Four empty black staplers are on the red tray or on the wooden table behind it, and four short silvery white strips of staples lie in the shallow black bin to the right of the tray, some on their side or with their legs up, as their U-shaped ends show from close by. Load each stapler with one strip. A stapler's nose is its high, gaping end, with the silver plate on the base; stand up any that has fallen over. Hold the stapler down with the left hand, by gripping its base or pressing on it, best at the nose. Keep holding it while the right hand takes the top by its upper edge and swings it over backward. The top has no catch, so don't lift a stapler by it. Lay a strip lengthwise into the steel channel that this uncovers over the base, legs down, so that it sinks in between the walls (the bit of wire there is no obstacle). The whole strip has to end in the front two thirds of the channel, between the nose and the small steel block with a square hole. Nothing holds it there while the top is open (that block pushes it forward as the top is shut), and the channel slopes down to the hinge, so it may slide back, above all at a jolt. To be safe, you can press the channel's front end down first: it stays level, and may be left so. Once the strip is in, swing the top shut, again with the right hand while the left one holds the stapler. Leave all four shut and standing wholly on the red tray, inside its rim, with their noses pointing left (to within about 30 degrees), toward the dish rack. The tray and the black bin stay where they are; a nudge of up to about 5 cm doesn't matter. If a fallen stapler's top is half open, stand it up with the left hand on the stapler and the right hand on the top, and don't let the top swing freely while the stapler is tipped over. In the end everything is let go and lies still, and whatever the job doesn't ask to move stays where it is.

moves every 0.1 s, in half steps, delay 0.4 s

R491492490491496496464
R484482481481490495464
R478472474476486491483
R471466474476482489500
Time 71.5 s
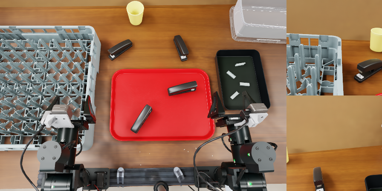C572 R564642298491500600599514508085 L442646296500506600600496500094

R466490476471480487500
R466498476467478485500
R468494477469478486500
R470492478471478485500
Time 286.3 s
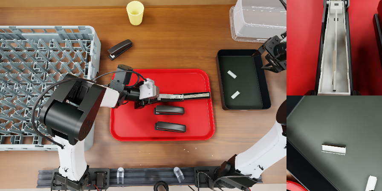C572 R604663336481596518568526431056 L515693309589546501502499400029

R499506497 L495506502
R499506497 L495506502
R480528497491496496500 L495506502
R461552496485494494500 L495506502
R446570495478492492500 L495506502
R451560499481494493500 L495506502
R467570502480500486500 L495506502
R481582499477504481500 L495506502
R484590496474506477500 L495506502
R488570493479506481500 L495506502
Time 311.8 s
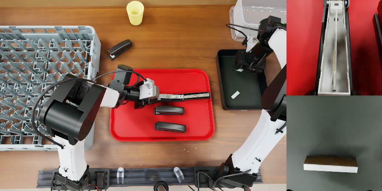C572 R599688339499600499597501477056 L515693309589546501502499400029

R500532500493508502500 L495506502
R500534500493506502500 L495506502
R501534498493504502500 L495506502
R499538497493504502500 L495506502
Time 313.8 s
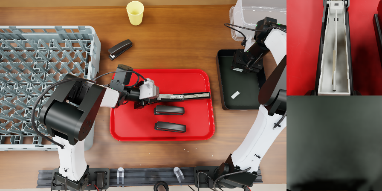C572 R600694341498600497596501472056 L515693309589546501502499400029

L495506502
L495506502
R500502500 L495506502
R500506500 L495506502
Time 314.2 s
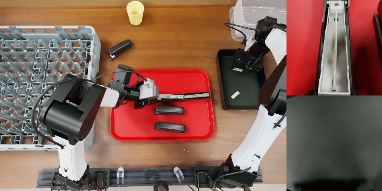C572 R600693342498600498596501472056 L515693309589546501502499400029

R500508500 L495506502
R499508497 L495506502
R499508497 L495506502
R499510497 L495506502
R499508497500500500479 L495506502
R500508496500500500479 L495506502
R498508493498500499490 L495506502
R497508490 L495506502
R497508490 L495506502
R497508490 L495506502
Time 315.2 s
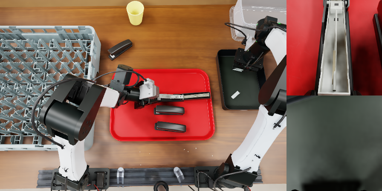C572 R601693343499600499596501472039 L515693309589546501502499400029

R497498490504500500506 L495506502
R498488493511498498500 L495506502
R498488493521498495500 L495506502
R498486495528498494500 L495506502
R500486496533496491500 L495506502
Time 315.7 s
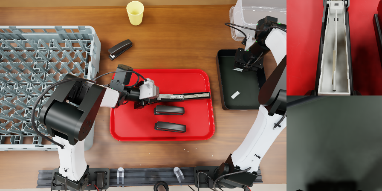C572 R601693343499600501596501472039 L515693309589546501502499400029

R499484497535496492500 L495506502
R499482497535494492500 L495506502
R497482497535494492500 L495506502
R496480499537494493500 L495506502
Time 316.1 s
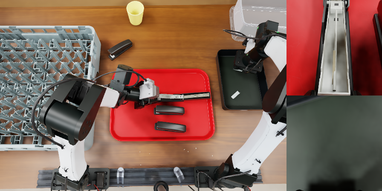C572 R601693343505598520596501472039 L515693309589546501502499400029

R496478499537494493500 L495506502
R497478497535494492500 L495506502
R497476497534492494500 L495506502
R499478497534492494500 L495506502
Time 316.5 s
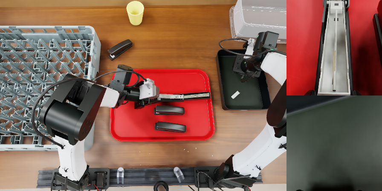C572 R601693343511591541596500473039 L515693309589546501502499400029

R498478499534492494500 L495506502
R499478502533492493500 L495506502
R499480502532492495500 L495506502
R499480502532492495500 L495506502
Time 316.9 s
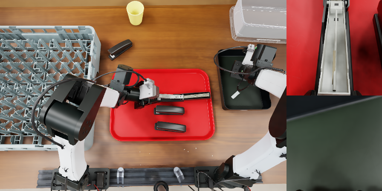C572 R600693342515581556597500474039 L515693309589546501502499400029

R500480504532494495500 L495506502
R500492504523494496500 L495506502
R501508503514494497500 L495506502
R500516500509494499500 L495506502
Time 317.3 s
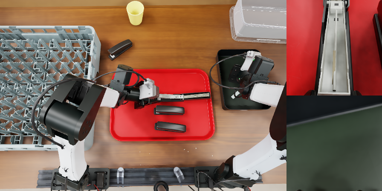C572 R600692342518568571597500475039 L515693309589546501502499400029

R501512503504494500500 L495506502
R502508505 L495506502
R502504505 L495506502
R502508505 L495506502
